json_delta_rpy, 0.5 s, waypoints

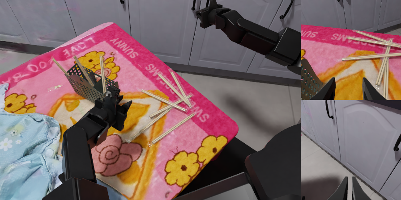R 526 -397 153, 89 -27 -36, -28 -96 0, 5. L 445 131 143, 19 -92 -35, -98 -17 -10, 31. Camera 114 388 739, 38 -43 -82, -75 -66 0

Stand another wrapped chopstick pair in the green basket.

{"right": {"position": {"x": 0.1, "y": 0.0, "z": -0.1}}, "left": {"position": {"x": -112.1, "y": 8.1, "z": -63.4}, "rotation": {"roll": 27.4, "pitch": 8.6, "yaw": -17.0}, "grip": 0.32}}
